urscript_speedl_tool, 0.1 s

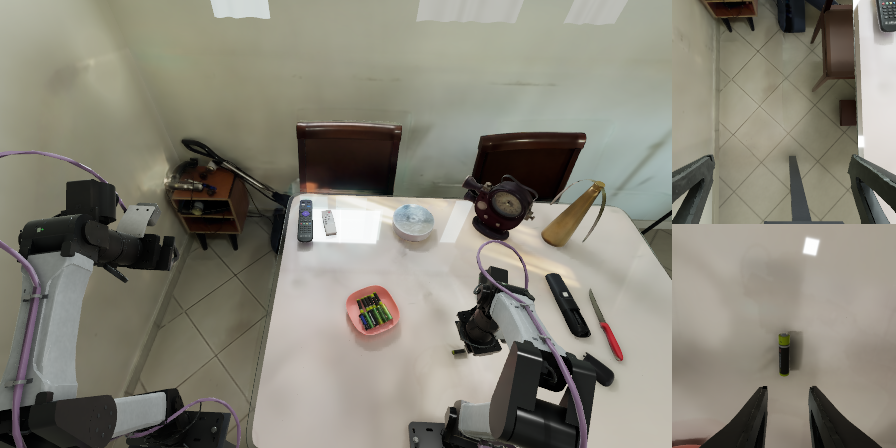R 332 820 300, 1 100 0, 15 -1 -99, 26. L -389 580 402, 1 88 48, 100 2 -5, 90. Camera 885, 0 76 64, 100 0 0

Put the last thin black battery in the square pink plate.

speedl(in_tool([0.001, -0.002, 0.023, 0.00, 0.00, 0.00]), a=5) # right
rq_move(180) # right
speedl(in_tool([0.000, 0.000, 0.000, 0.00, 0.00, 0.00]), a=5) # left
rq_move(0) # left
